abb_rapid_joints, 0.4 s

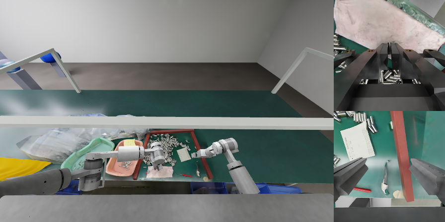R joints 102 -103 -84 -88 -9 80 13, 483 -250 104, 30 0 -96, 1 -100 0, 74. L joints 47 106 -19 -43 -38 68 79, 429 63 23, 0 0 -100, -43 90 0, 6. Torso joints 117. Base. Camera 103 0 966, 72 0 -70, 0 -100 -1
T_ROB_R: MoveAbsJ [101.8,-102.5,-83.7,-88.5,-9.1,80.3,13.2], vmax, fine, tool0;
T_ROB_R: g_MoveTo 74.2;
T_ROB_L: MoveAbsJ [47.5,106.3,-19.0,-43.0,-38.4,68.2,79.3], vmax, fine, tool0;
T_ROB_L: g_MoveTo 5.7;
Set_torso [117.0];
Set_base [0.0,0.0,0.0];

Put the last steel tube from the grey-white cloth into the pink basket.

T_ROB_L: MoveAbsJ [49.3,103.1,-18.6,-52.1,-34.2,69.9,74.9], vmax, fine, tool0;
T_ROB_L: g_MoveTo 0.9;
